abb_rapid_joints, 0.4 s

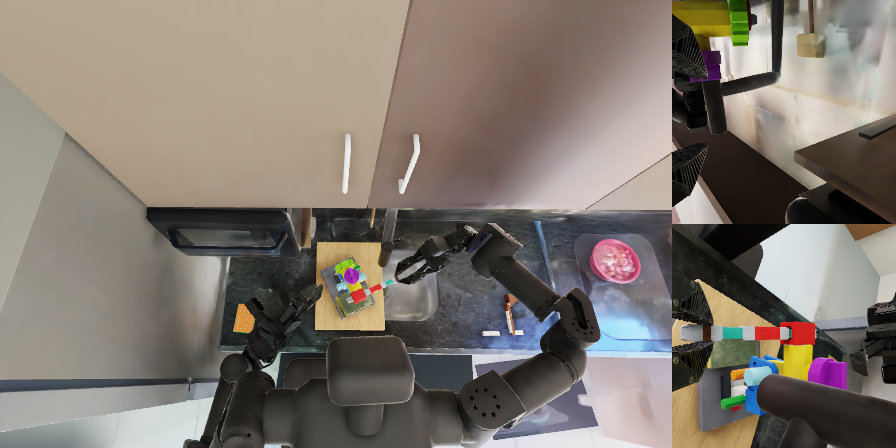R joints -71 -65 85 -99 -39 -2 73, 363 -153 223, -32 68 -65, 92 40 -4, 16. L joints 38 25 7 -126 110 37 -25, 318 96 299, 67 -68 30, -18 24 95, 60. Camera 77 58 1347, 39 -1 -92, 0 -100 1
T_ROB_R: MoveAbsJ [-71.5,-64.7,84.6,-98.6,-38.9,-2.3,73.4], vmax, fine, tool0;
T_ROB_R: g_MoveTo 15.7;
T_ROB_L: MoveAbsJ [38.4,25.0,6.9,-126.0,109.7,36.7,-25.4], vmax, fine, tool0;
T_ROB_L: g_MoveTo 59.8;

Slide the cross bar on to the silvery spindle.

T_ROB_R: MoveAbsJ [-71.5,-64.4,84.7,-99.9,-39.0,-1.3,72.5], vmax, fine, tool0;
T_ROB_R: g_MoveTo 0.0;
T_ROB_L: g_MoveTo 60.0;
